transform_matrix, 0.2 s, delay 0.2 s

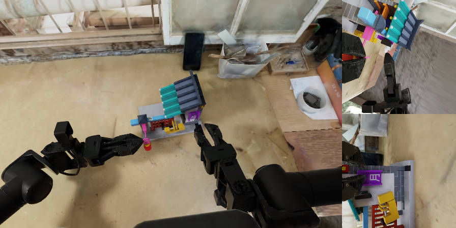R 370 -103 138, 86 11 -50, -12 99 1, 14. L 333 102 130, 13 -99 -1, -92 -12 37, 3. Camera 164 16 718, 40 -3 -91, -7 -100 0
right matrix: -0.495 -0.121 0.860 0.370 -0.055 0.993 0.108 -0.103 -0.867 0.006 -0.498 0.138; gripper: 0.014
left matrix: 0.363 -0.922 0.132 0.333 0.043 -0.125 -0.991 0.102 0.931 0.366 -0.005 0.130; gripper: 0.003

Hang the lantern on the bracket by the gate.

right gripper: 0.015
left matrix: 0.357 -0.925 0.133 0.341 0.044 -0.125 -0.991 0.103 0.933 0.359 -0.004 0.129; gripper: 0.000
